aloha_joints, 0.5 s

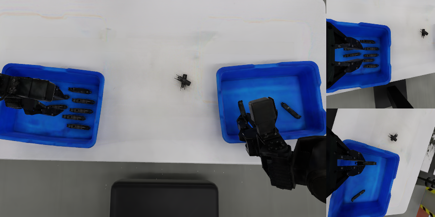R joints -81 -72 109 -131 -108 25 -55, 383 -238 91, 49 -1 -87, 26 -95 15, 14. L joints -55 70 -69 -96 8 12 -70, 420 321 88, -4 -31 -95, -99 11 1, 31. Camera 300 8 851, 14 0 -99, 2 -100 0
[-0.964, 1.220, -1.202, -1.670, 0.143, 0.217, -1.220, 0.30, -1.416, -1.258, 1.897, -2.279, -1.884, 0.438, -0.955, 0.13]

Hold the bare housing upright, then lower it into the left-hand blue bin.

[-0.973, 1.118, -1.174, -1.570, 0.250, 0.048, -1.283, 0.31, -1.463, -1.094, 1.873, -2.292, -1.879, 0.541, -0.931, 0.00]
